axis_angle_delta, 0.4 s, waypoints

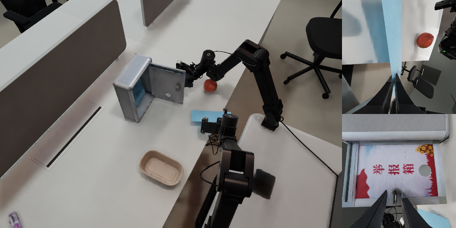R 448 -173 138, 25 97 0, -1 0 -100, 30. L 198 -155 45, 36 -69 -63, 30 -55 78, 5. Camera 104 419 956, 30 -44 -85, -83 -56 0

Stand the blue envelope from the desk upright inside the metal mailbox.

right position: 0.0 0.0 0.0; gripper: 3.1
left position: 0.2 0.3 2.5; rotation: 0.74 -0.67 0.02 0.6; gripper: 0.0
